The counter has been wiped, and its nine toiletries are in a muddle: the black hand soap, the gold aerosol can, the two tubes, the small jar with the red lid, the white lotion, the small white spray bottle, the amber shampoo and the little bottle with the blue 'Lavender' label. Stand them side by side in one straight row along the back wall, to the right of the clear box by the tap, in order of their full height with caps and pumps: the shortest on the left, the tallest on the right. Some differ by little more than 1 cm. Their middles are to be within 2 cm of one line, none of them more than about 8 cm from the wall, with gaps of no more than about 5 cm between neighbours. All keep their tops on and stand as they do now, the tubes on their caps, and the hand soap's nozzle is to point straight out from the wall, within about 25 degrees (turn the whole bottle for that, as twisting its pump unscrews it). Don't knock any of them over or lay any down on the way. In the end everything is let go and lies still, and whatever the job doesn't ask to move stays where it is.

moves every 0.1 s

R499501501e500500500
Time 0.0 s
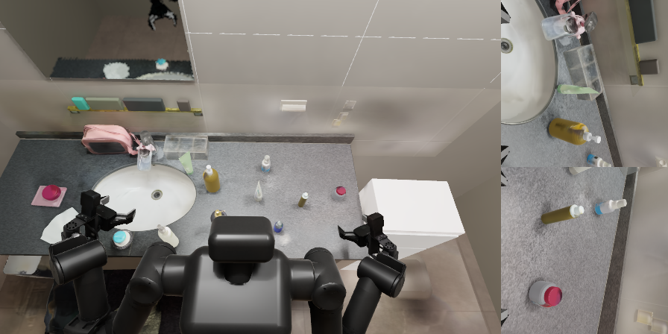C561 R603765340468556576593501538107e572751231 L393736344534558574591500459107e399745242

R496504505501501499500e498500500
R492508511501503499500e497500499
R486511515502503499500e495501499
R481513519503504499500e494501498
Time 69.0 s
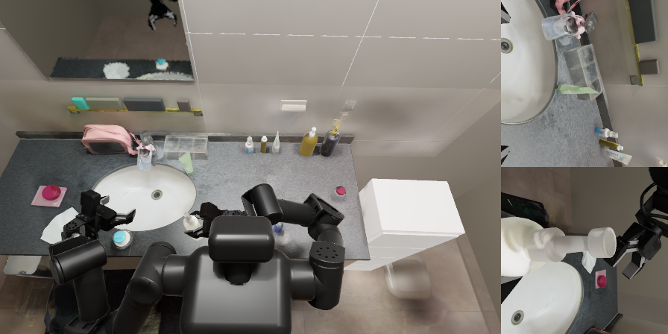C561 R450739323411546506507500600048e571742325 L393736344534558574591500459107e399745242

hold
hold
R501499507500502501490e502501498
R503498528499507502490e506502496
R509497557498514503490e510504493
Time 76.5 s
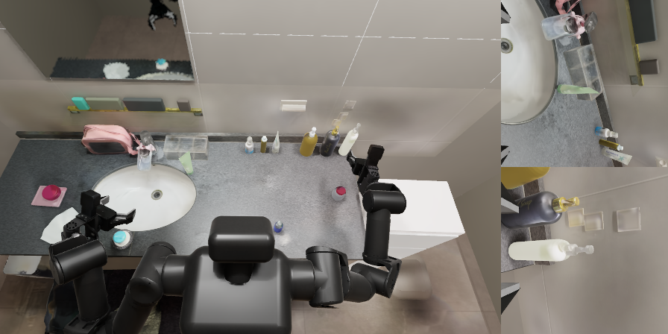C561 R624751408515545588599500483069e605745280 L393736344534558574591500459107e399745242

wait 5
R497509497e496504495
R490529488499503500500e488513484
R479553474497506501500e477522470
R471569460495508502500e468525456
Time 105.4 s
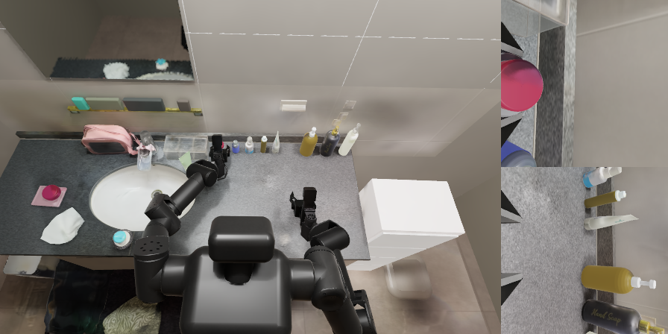C561 R560775371500554584600500500051e586754247 L467801447497555583600499504056e429744330

L500506510
L500506508
L500505505
L500502504
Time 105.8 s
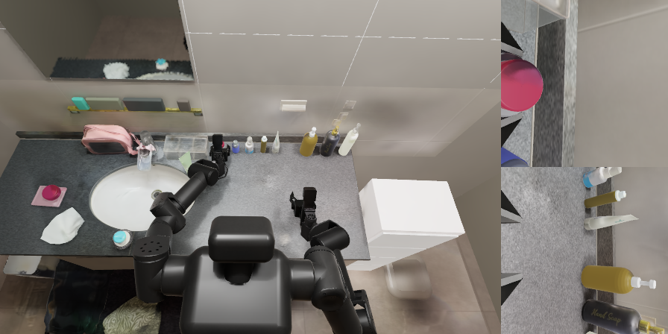C561 R560775371500554584600500500051e586754247 L467804450497555583600499504056e433743332

L500500503501500501508
hold
L501500500500500500514
L501500500500500500514
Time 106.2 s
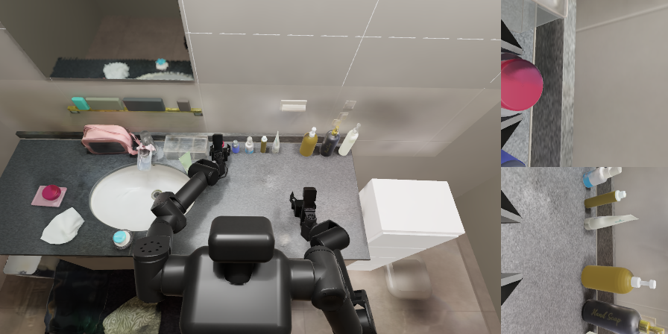C561 R560775371500554584600500500051e586754247 L467804450497555584600500504059e434743332

L501497496500500500510e491497501
L501495492e486498499
L500489485
L502486478
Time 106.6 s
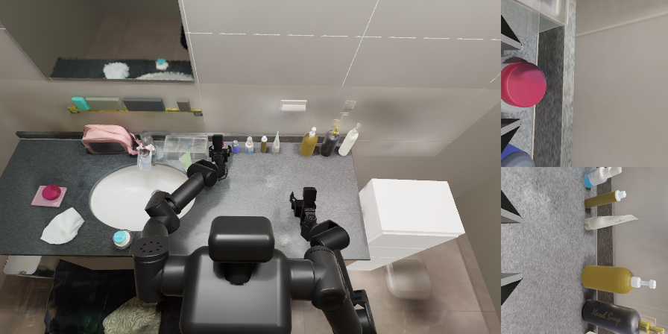C561 R560775371500554584600500500051e586754247 L467800446496554584600500504069e426743330

L502482468
L503477462
L504475459
L504476459
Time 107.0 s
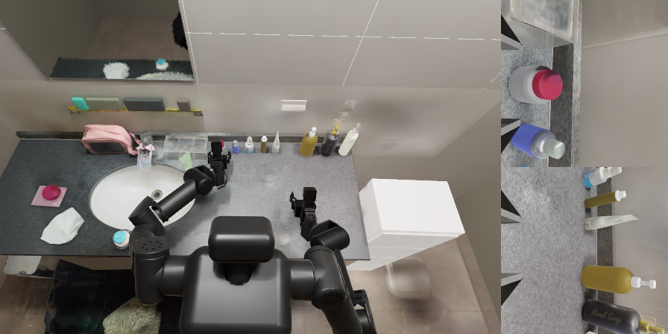C561 R560775371500554584600500500051e586754247 L468792433496555584600500505069e415745324

L503479464
L502482469
L502488478500501500482
L501493486500500500482
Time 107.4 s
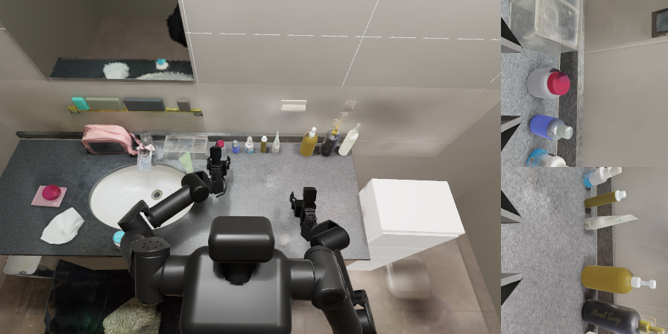C561 R560775371500554584600500500051e586754247 L469784420497554584600500504059e406745318

L500498493500500500487
L500500497
hold
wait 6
L497501498500499499500e500502497
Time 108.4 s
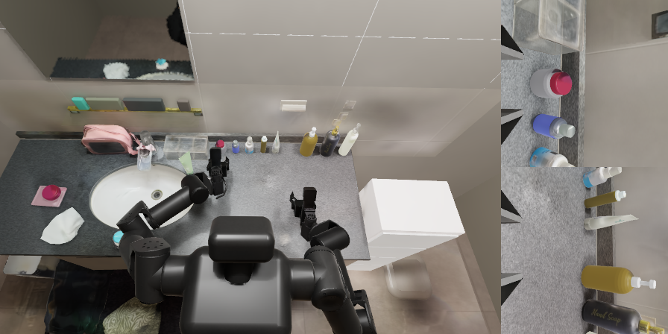C561 R560775371500554584600500500051e586754247 L469783419497554584600500504051e406746316

L490504493500496498500e500509488
L478509487499492498500e500517475
L466513480499488498500e500521464
L455516474499485498500e498522456
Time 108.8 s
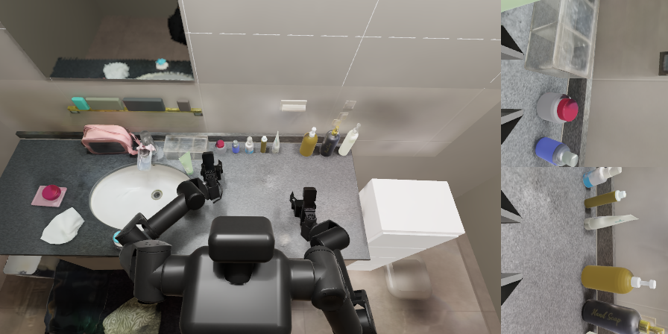C561 R560775371500554584600500500051e586754247 L457786413487554583599498517051e405751307

L446517470499484499500e498519452
L444516469499484501500e497514454
L451514472498486502500e498509462
L469509481498492501500e499505476
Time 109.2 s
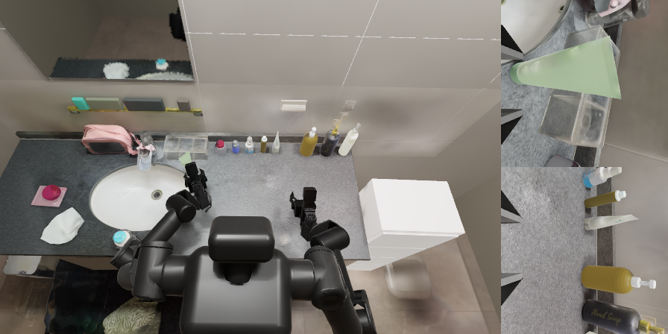C561 R560775371500554584600500500051e586754247 L437791403470554578593500536051e404757291

L487504492499497500500e500502489
L498501498
hold
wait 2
L499503504
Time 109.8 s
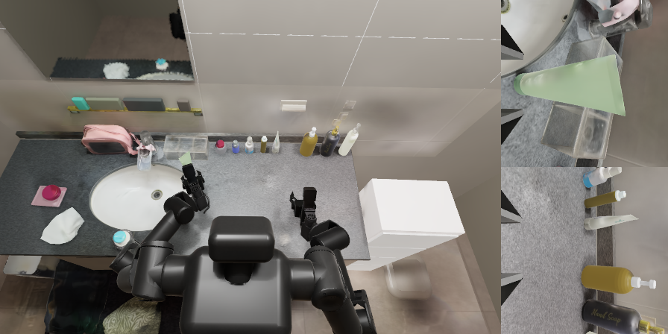C561 R560775371500554584600500500051e586754247 L435792401469555577593500538051e404757289

L497506508
L496506510
L496506510
L497506510
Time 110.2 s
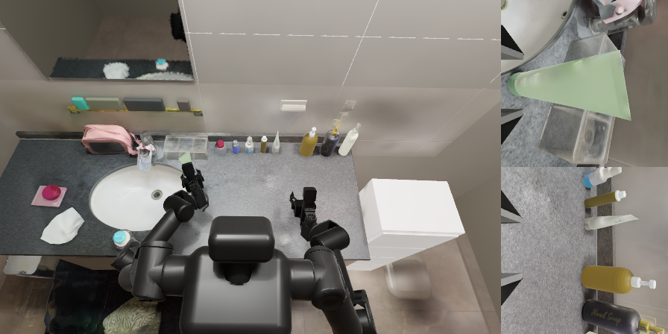C561 R560775371500554584600500500051e586754247 L433795405469555577593500538051e405757290

L496506510
L497506511
L496506511
L496506511
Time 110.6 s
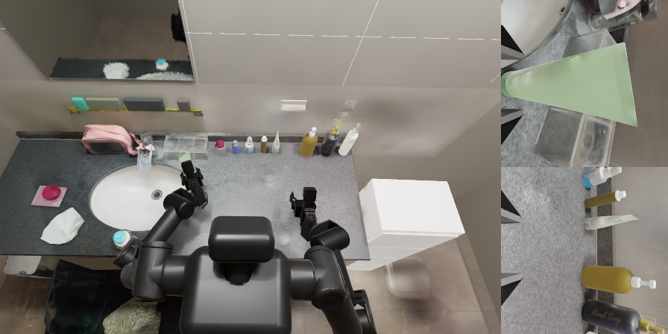C561 R560775371500554584600500500051e586754247 L432797408469555577593500537051e406757293

L496506510
L497506510
L497506510
L496506511
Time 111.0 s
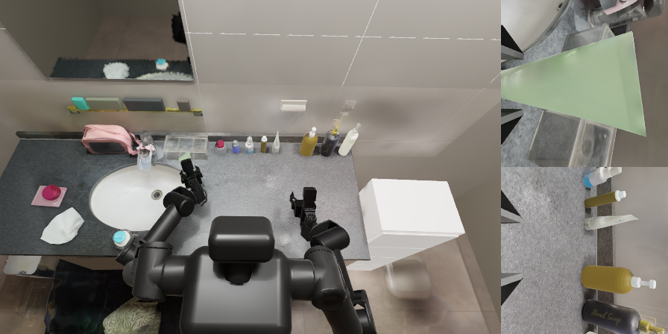C561 R560775371500554584600500500051e586754247 L431800412469555577593500538051e408757295

L496506511
L498503507
L498502506
L498503507
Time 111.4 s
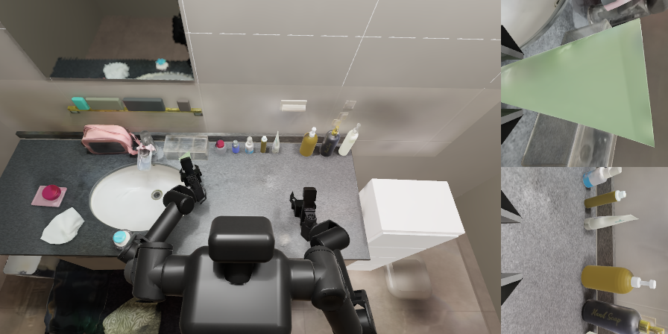C561 R560775371500554584600500500051e586754247 L429802415469555577593500538051e409757297

L498503506501500500493
L499502504501500500493
L500502503500500500473
L500500502500500500477
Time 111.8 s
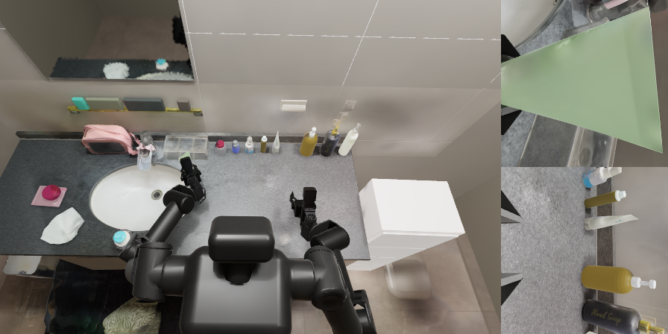C561 R560775371500554584600500500051e586754247 L429803417469555578593500538037e409757298

L501499502500500500485
L501499501500500500486
L501495500500500500486
L501492499
L502486495
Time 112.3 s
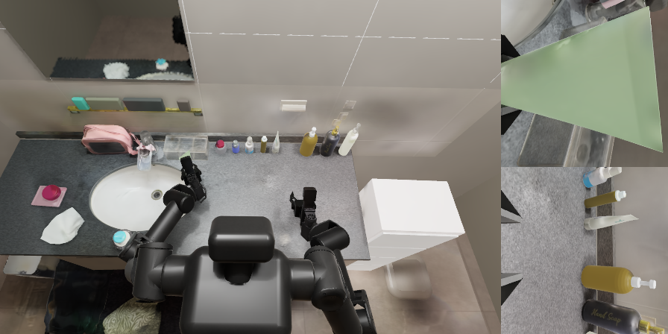C561 R560775371500554584600500500051e586754247 L429801416469555578593500538037e409757298

L503484491
L503487492
L502491495
L500496497
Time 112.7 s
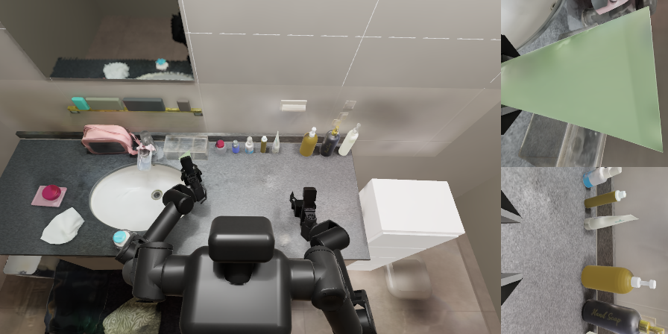C561 R560775371500554584600500500051e586754247 L431797413469555578593500537037e407757296

L499498499
hold
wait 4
L515501505500504500490e503500505
L554502515500516499490e511500517
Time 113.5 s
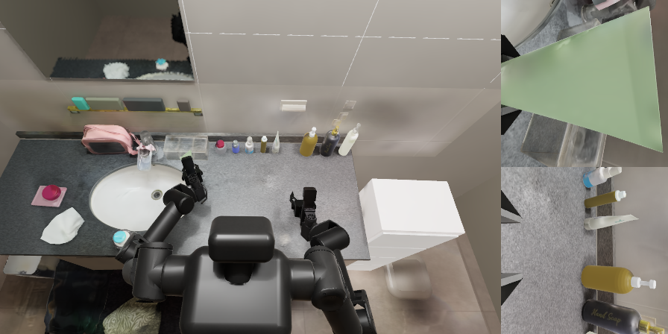C561 R560775371500554584600500500051e586754247 L436797415473555579595500532037e408757298

L597502522501530499490e519498530
L616499519501536500490e523495536
L605498509500533501490e522493535
L570497504500522501490e515494525
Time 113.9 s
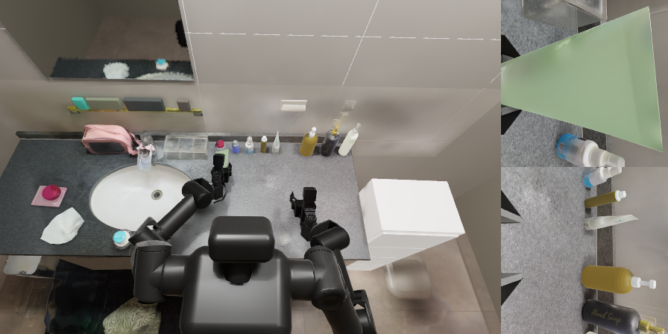C561 R560775371500554584600500500051e586754247 L477798419511555583599499487037e416755309

L528498502501508501490e507496511
L505499502
hold
hold
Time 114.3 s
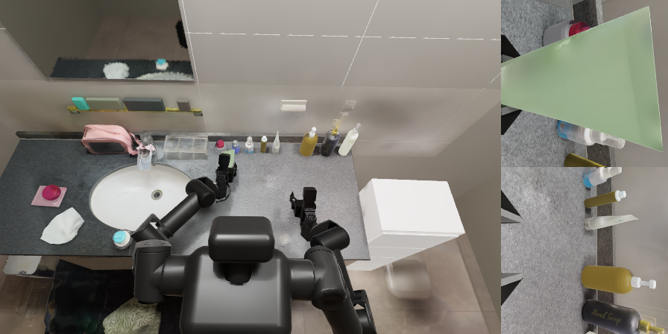C561 R560775371500554584600500500051e586754247 L481798420514555583599500483037e417755312

hold
L501504501
L501509501
L502513500
L501513499
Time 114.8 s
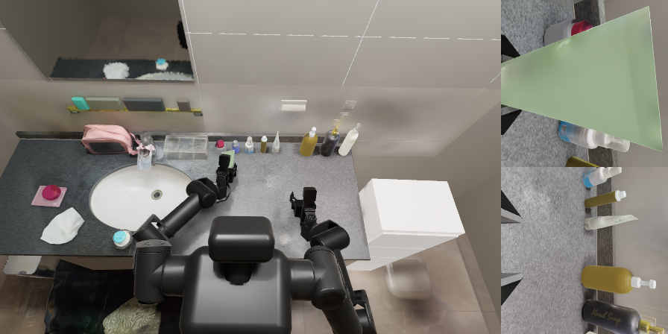C561 R560775371500554584600500500051e586754247 L481801421514554583599500484037e418755312

L501511499
L502507499
L502504499499501500508
L502502499
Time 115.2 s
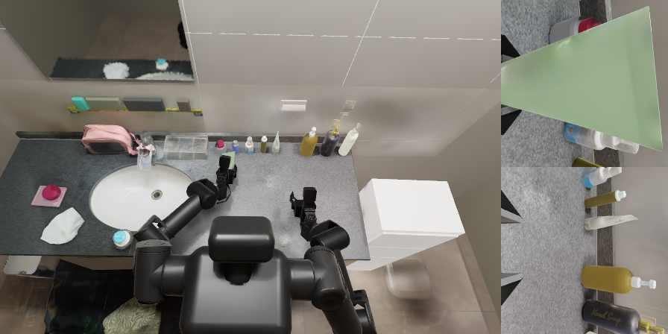C561 R560775371500554584600500500051e586754247 L481803420514555583599500483037e419755311

L501501499500500500515
L500500500500500500514
L500498495500500500510
L499495490
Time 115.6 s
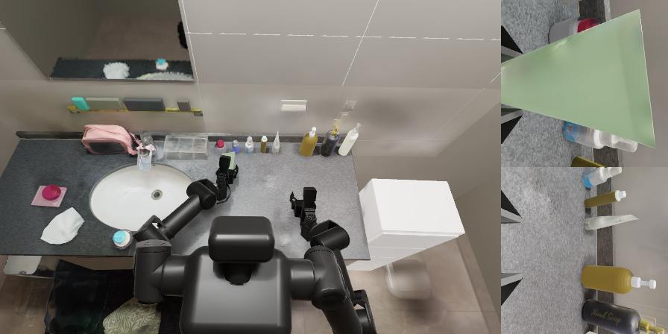C561 R560775371500554584600500500051e586754247 L481802420514554583599500483050e418755311

L497490480
L495485473
L495478463
L494472456
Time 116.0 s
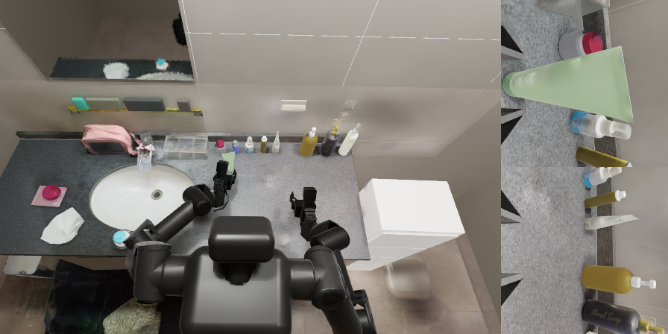C561 R560775371500554584600500500051e586754247 L479794407514555583599500484050e409755304

L491470456
L488471458
L476471470
L466471480500499500500
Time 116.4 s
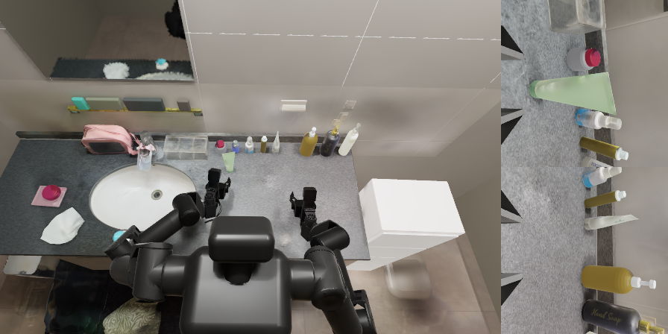C561 R560775371500554584600500500051e586754247 L473784393515555582598499483050e399752296

L456469489
L455470490500498500500
L459473493
L465477494
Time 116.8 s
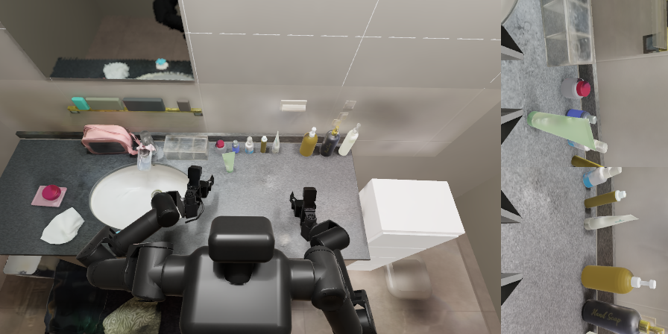C561 R560775371500554584600500500051e586754247 L456772390512555583599499486050e384740291

L476484496501499500540
L484490497501499501540
L494497497499500500538
L498499499500500500519
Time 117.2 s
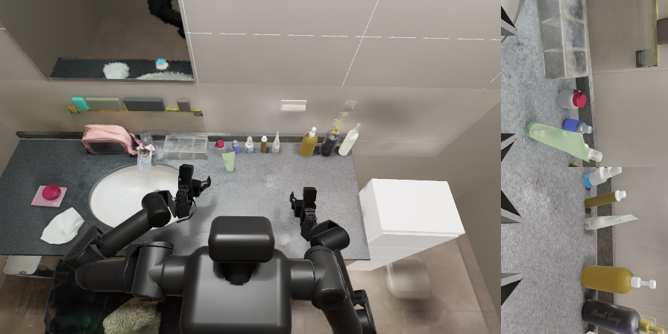C561 R560775371500554584600500500051e586754247 L449767389511555583599500487095e378732288

L500500499500500500508
hold
hold
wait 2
R497503503500500501500e497502503
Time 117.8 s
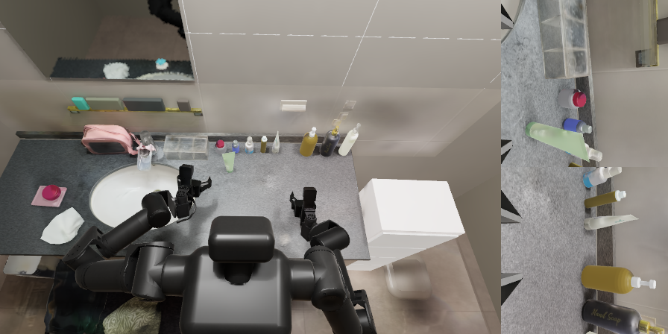C561 R560776371500554584600500500051e586754249 L449767388511555583599500486100e378732288

R487511512499500503500e493508512
R472520524499499506500e486515525
R454525534499496508500e480519537
R436528541498493508500e476520549
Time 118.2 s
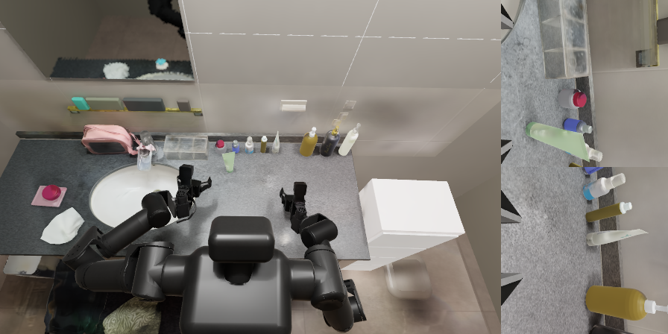C561 R547785381493556583600508503051e580760259 L449767388511555583599500486100e378732288

R420525545499490507500e473517558
R409519545500487504500e470512564
R404513540501485500500e469505565
R406506535502485497500e470499564
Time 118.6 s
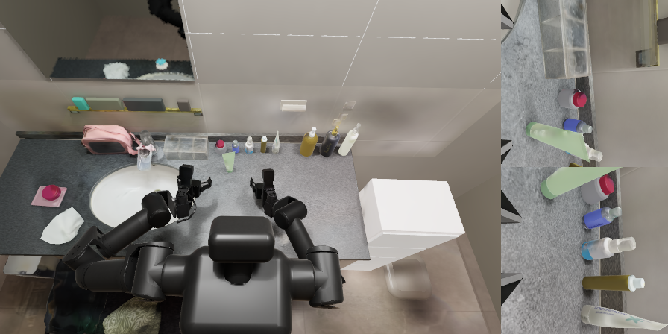C561 R511793398477556579597512520051e569764283 L449767388511555583599500486100e378732288

R416502528503485494500e473493558
R432500522505487492500e478490549
R451498515505490493500e484490536
R472499509503494495500e490493522
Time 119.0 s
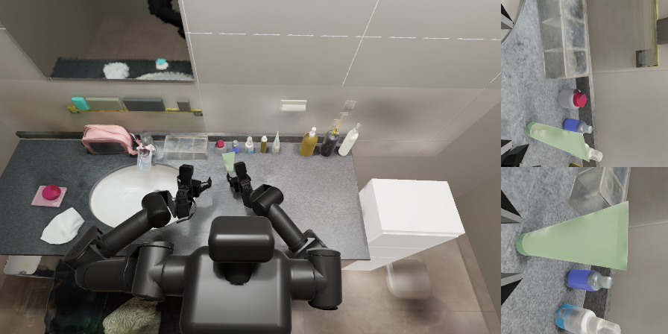C561 R487794406469555578593501536051e561761301 L449767388511555583599500486100e378732288

R489499504501497498500e496497509
R497499501
hold
hold
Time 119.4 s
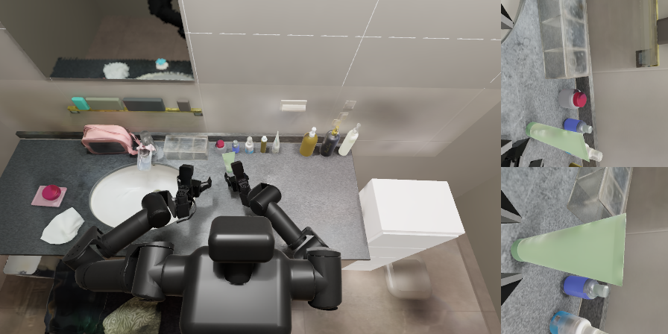C561 R485794406468555578593500538051e560760303 L449767388511555583599500486100e378732288

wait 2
R498502505
R497506510
R497508511
R496509510e502493515
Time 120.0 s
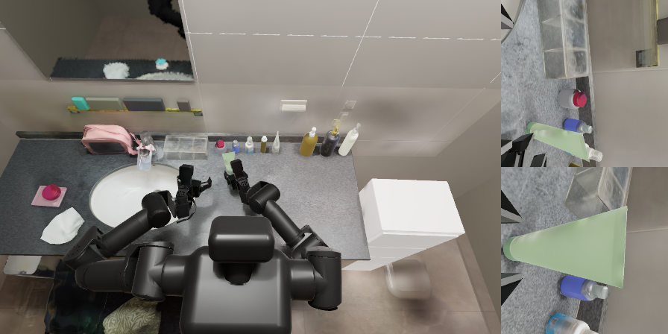C561 R484795410468554578593500538051e558759305 L449767388511555583599500486100e378732288

R496508510e503492516
R498508512
R496508511
R495508510
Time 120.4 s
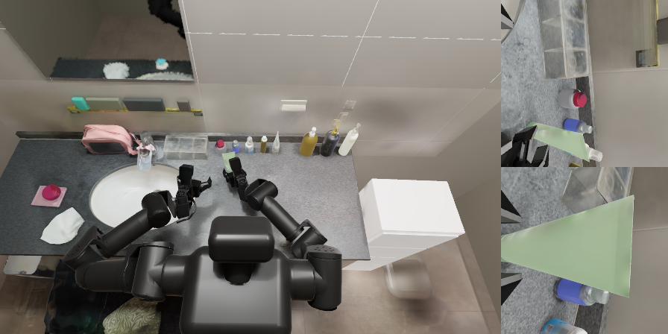C561 R482799415468554578593500538051e557757310 L449767388511555583599500486100e378732288

R496508510e498492514
R496508510e499490516
R498507510
R498507508
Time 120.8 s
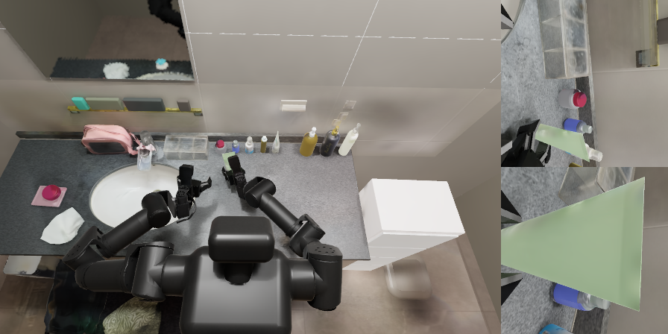C561 R481801418468554578593500538051e556754314 L449767388511555583599500486100e378732288

R497505505500500500493
R499503504500500500493
R499501502500500500473e504493509
R500501501500500500476e506493510
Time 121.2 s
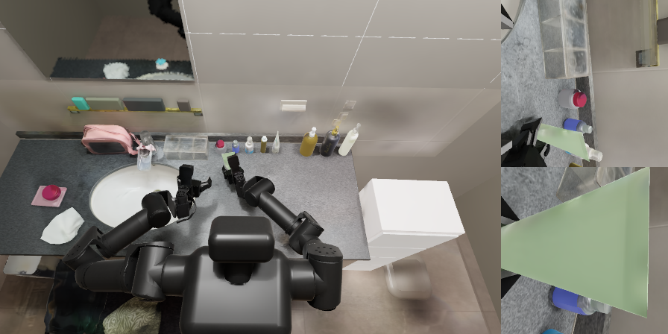C561 R480802419468554577593502538039e555753317 L449767388511555583599500486100e378732288

R502501502501500498484
R501500501500500499484
R501497498500500500484
R502493495
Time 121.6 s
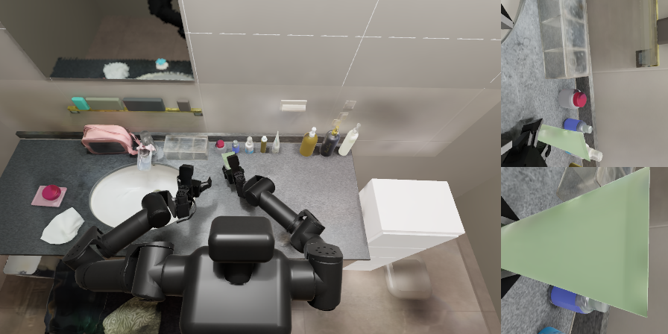C561 R480802419468555578593500538039e558752318 L449767388511555583599500486100e378732288

R505488489e518498501
R507485483e524498499
R508482480
R508482476
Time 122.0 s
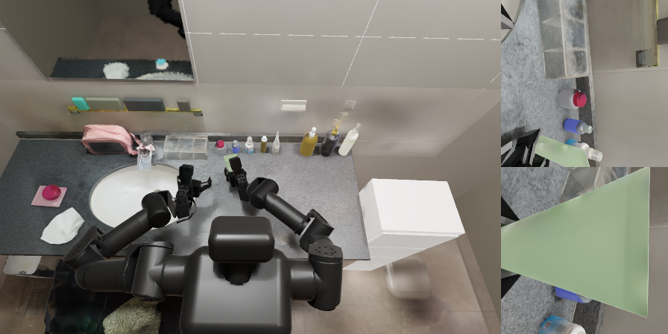C561 R483796412469554578593500537039e565752316 L449767388511555583599500486100e378732288

R507488481
R504491488
R501495494
R500498498
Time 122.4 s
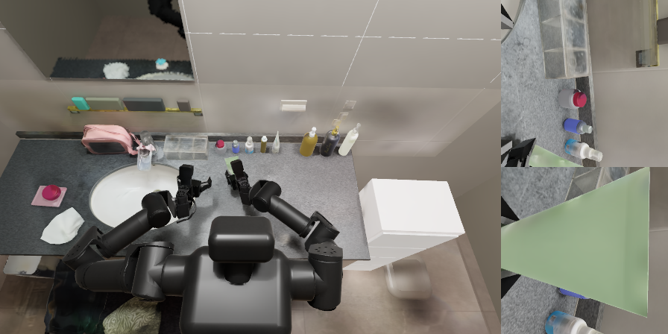C561 R485793408468554578593500538039e570752314 L449767388511555583599500486100e378732288

R501500500
hold
hold
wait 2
R542506522499508499490e514496500
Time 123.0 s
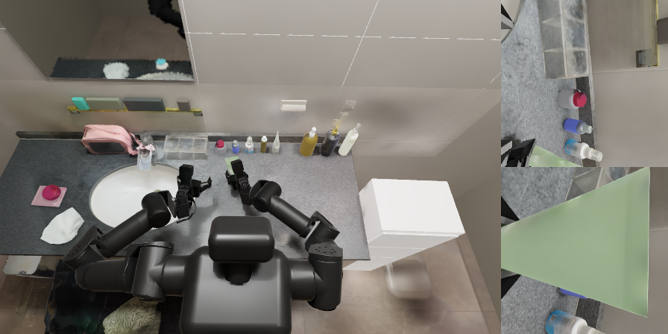C561 R487793409469555578593501536039e571752314 L449767388511555583599500486100e378732288

R641510565498524499490e544486497
R623507556499521498490e537487498
R656491554502526498490e544481495
R643484540502522502490e540481493
